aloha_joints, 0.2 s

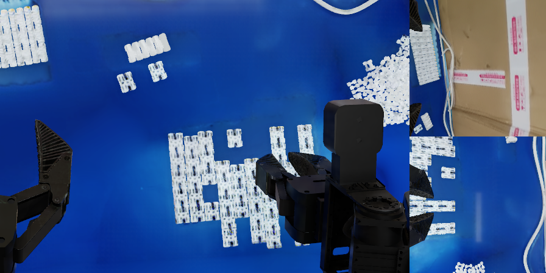R joints -13 -41 84 -109 -77 -4 -68, 205 -100 16, 42 -2 -91, -5 -100 0, 23. L joints 58 9 5 -144 5 27 -5, 274 226 200, 81 -13 -58, -16 -99 -1, 95. Camera 158 180 847, 10 -22 -97, -14 -97 21
[1.012, 0.157, 0.093, -2.520, 0.094, 0.464, -0.086, 1.00, -0.225, -0.712, 1.473, -1.906, -1.342, -0.071, -1.185, 0.24]

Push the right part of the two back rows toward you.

[1.012, 0.157, 0.093, -2.520, 0.094, 0.464, -0.086, 1.00, -0.218, -0.715, 1.477, -1.910, -1.334, -0.076, -1.189, 0.24]
